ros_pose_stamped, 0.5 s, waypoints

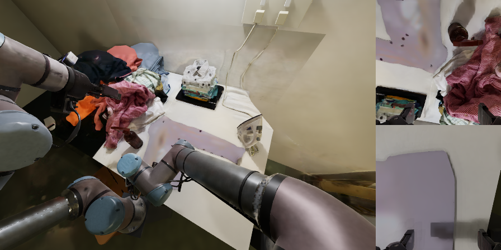R 160 255 38, 0 1 -100, -100 7 1, 87. L 379 396 424, 49 -1 -87, 2 100 0, 88. Camera 84 1 757, 51 18 -84, 19 -98 -10
right_pose: {position: {x: 0.1602, y: 0.2550, z: 0.0376}, orientation: {x: -0.681, y: 0.732, z: 0.004, w: 0.000}}
right_gripper: {position: 0.0873}
left_pose: {position: {x: 0.3790, y: 0.3965, z: 0.4237}, orientation: {x: 0.009, y: 0.968, z: -0.003, w: 0.251}}
left_gripper: {position: 0.0876}

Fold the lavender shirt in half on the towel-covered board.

right_pose: {position: {x: 0.1487, y: 0.2599, z: 0.0310}, orientation: {x: -0.687, y: 0.726, z: 0.002, w: -0.001}}
